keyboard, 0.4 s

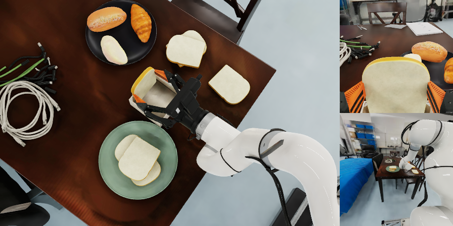R -89 1317 434, -78 17 61, 62 0 79, 97. Camera 1429, 0 97 25, 100 0 0

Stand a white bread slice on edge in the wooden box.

> a1 f18 w1 x2
